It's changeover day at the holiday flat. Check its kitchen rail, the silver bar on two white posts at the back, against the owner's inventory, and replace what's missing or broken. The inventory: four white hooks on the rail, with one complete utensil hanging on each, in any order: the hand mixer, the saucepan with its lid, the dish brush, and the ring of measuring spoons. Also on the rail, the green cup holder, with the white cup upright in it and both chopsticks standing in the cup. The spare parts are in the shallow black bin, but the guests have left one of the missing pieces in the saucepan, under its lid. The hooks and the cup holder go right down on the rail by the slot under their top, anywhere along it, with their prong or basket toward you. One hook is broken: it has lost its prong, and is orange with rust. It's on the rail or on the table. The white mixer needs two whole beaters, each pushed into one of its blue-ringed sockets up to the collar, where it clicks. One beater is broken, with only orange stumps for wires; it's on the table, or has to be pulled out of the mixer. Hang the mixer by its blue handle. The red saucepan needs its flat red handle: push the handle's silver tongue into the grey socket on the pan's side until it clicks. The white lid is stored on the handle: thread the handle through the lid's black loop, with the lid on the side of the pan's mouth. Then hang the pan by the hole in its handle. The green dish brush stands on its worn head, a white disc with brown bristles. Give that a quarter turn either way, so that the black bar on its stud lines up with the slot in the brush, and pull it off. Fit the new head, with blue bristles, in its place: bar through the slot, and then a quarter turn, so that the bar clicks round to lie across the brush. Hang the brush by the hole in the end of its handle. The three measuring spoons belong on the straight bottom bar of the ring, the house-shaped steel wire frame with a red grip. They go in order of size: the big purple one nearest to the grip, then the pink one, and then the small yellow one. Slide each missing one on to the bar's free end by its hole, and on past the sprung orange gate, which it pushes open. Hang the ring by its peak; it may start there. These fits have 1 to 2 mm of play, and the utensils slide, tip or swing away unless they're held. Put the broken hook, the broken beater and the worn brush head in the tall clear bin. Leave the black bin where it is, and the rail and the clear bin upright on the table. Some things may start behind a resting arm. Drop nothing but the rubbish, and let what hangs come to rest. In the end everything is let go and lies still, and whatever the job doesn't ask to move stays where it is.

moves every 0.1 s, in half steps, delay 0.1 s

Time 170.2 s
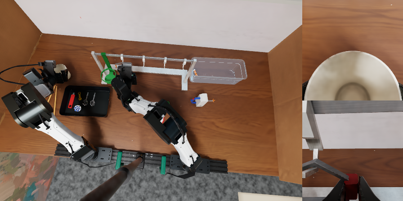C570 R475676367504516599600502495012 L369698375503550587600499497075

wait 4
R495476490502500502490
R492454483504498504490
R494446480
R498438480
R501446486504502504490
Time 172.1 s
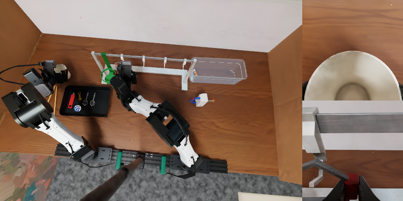C570 R476671366505516599600501495012 L369698375503550587600499497075

hold
R498504498
R498504498
R498504498
R498504498
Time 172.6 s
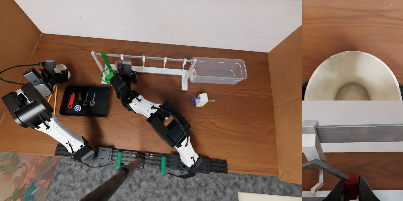C570 R476670366505516599600502495012 L369698375503550587600499497075

R500504500
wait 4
R504512478498500496490 L502464500502500500490
R506522453493500493490 L502428500504500502490
R512514431495500494490 L539418484502500502490
R515494424 L572412475502500504490
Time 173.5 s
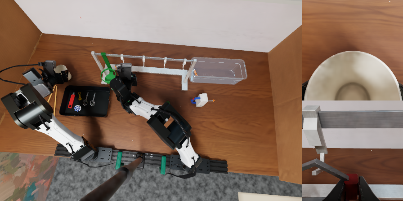C570 R476673360504519598600498496012 L371698371504554584600495498075

R563490438 L608398476507502505490
R604494450502506504490 L625384484513502509490
R636510453 L625376482513502509490
R651518456 L618376477513498507490
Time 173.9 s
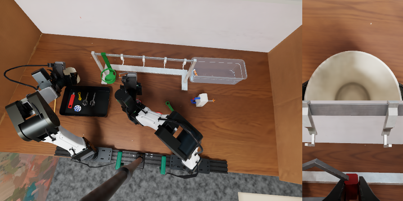C570 R489672348506517598600500494012 L394690364508558581600495494075

R646520452 L604362470515498507490
R636518451498494496490 L593354467515496507490
R628514452500492496490 L593356461519496506490
R626514454500490496490 L598366457519496506490
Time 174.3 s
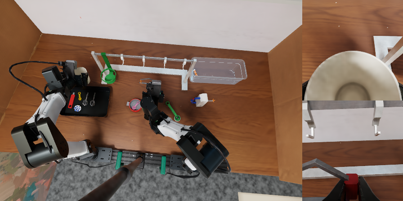C570 R516672339510517598599502490012 L414675355509559580600497491075

R615516457500488496490 L613408461518496502490
R605514460500486496490 L624440472518494502490
R573514469497484494490 L610470490516490499490
R546514478497484494490 L585474504518486496490
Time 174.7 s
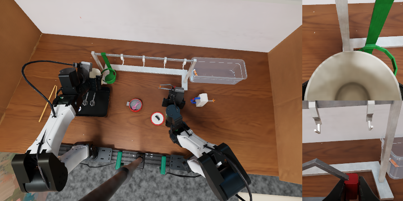C570 R539672332511514598599504488012 L440670348513557581599499485075

R513518489495484494490 L540468538518482496490
R497524494493486493490 L514472565514484497490
R492522497493488493490 L499472576512486497490
R496520498493492493490 L501474572508492499490
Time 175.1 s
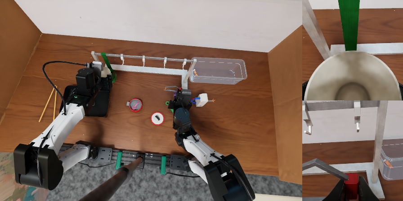C570 R540672331507514599600504492012 L444670355509554584599499490075

R498520498493494495490 L502472548508496499490
R500518498495496494490 L501470530508498499490
R500516498495496494490 L500468520508498499490
R500512498 L502468518508498499490
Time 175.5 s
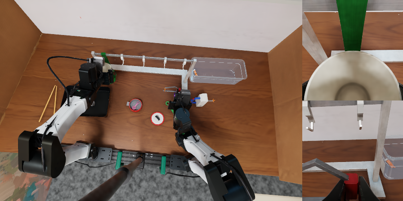C570 R540674330505516599600502494012 L444671359508554584600499491075

R500508500 L502466518510498499490
R500506500 L500466518510498499490
R500504500 L499466516508498499490
L501466514510498499490
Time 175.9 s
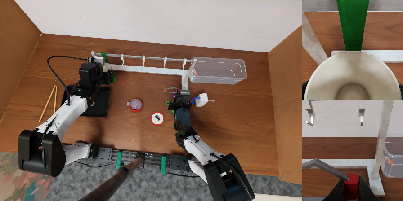C570 R540675330505517598600501495012 L444671359508555583600499492075

L501468512510500497490
L503476508508500497490
L502480504
L502486502
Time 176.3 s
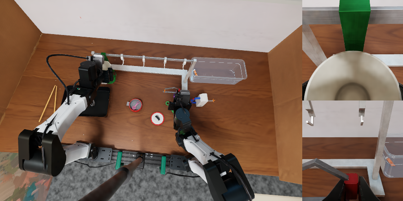C570 R540675330505517598600501495012 L444669361507553585600499492075

L502490500
L502490500
L502492498
L500492500
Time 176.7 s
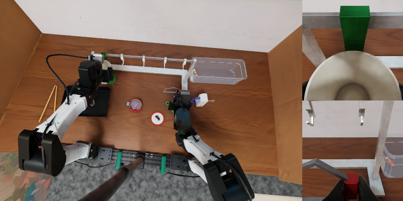C570 R540675330505517598600501495012 L444668361507552585600499492075

L500492500
L502494500
L502496500
hold
hold
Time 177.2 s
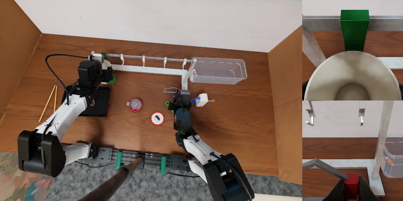C570 R540675330505517598600501495012 L444667361507551586600499492075

hold
L507534493498502500490
L515566487496504500490
L512600481490504501490
L506634475480502504490
L502626480478502504490
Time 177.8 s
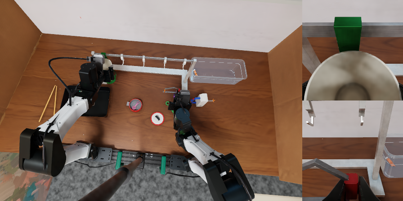C570 R540675330505517598600501495012 L445670362509545589600498491075

L502612478480502504490
L497578488486500501490
L494556499490498501490
L493550495490498501490
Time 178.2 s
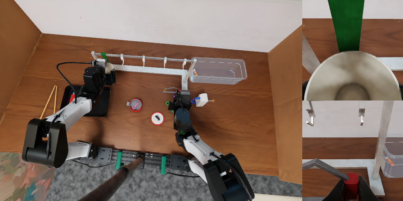C570 R540675330505517598600501495012 L445676363509546588600498491075

L495548492488498501490
L499548490488500501490
L499546490488500501490
L499546490488500501490
L499546490488500501490
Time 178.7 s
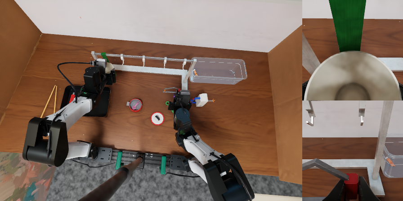C570 R540675330505517598600501495012 L445678363508547588600498492075

L499542490490500501490
L499532490492502501490
L501520490
L501508494
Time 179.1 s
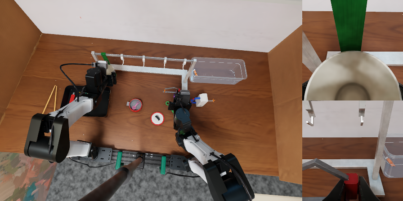C570 R540675330505517598600501495012 L445681363508549587600498492075

L501508494
L499508494
L499508494
L501506494
L499506494
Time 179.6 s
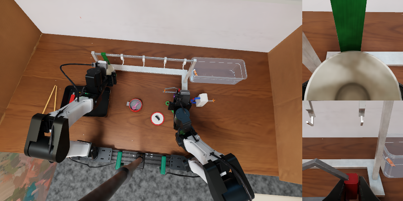C570 R540675330505517598600501495012 L445681362508549587600498492075

L499506494
L499506494
L500506496
L500506496
L500506498
L500506498
L500506498
L500506498
L500504498
L500504498
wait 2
L500502500500500500521
L500502500500500500521
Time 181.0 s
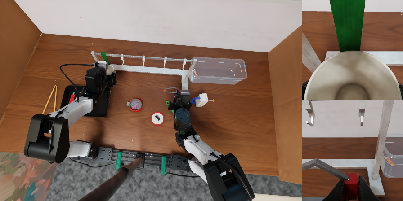C570 R540675330505517598600501495012 L445684361509551585600498491085

L498504498498500500517
L500472518510498499500
L500468520512498499500
L500468518510498499500
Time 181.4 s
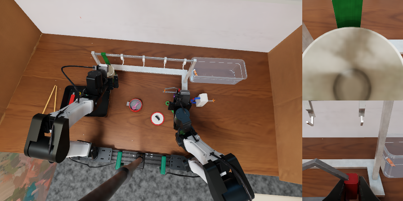C570 R540675330505517598600501495012 L445685360509553584600498491093

L499474516508498499500
L499476514508498499500
L502464498508498499500
L504456480508500499500
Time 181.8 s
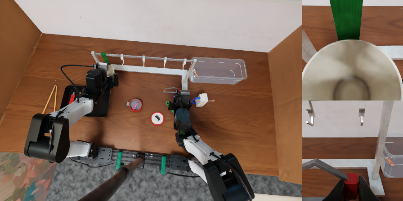C570 R540675330505517598600501495012 L445684361509551585600498491093

L502448458508500499500
L497448444508500499500
L494458418
L491464398
